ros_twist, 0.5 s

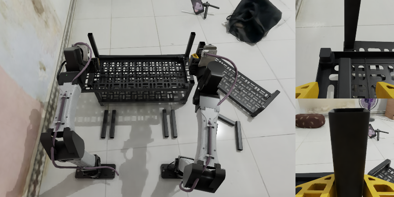R 407 -263 421, 100 1 -7, 1 -100 -1, 22. L 469 250 318, 86 3 -51, 5 -100 1, 55. Camera -117 -35 940, 51 -1 -86, 0 -100 2

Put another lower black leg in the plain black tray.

right_twist: {linear: {x: 0.050, y: 0.064, z: -0.007}, angular: {x: 0.05, y: 0.54, z: 0.12}}
right_gripper: {position: 0.019}
left_twist: {linear: {x: 0.084, y: -0.004, z: -0.019}, angular: {x: 0.01, y: -0.45, z: 0.00}}
left_gripper: {position: 0.063}
